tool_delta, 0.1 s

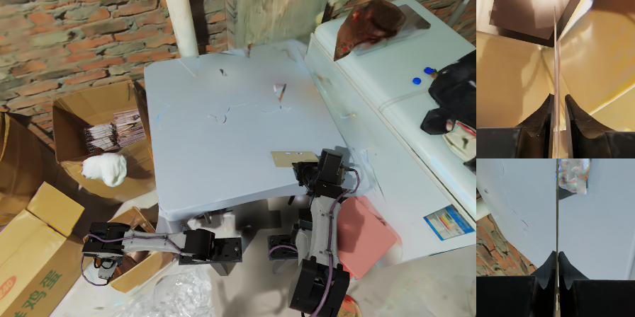R 186 826 420, -4 70 72, -1 72 -70, 1. L -576 1294 235, -28 95 10, -94 -30 18, 10. Camera 1639, -2 88 48, 100 2 0

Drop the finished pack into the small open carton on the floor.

R507471494514504500499 L510505502497505497490
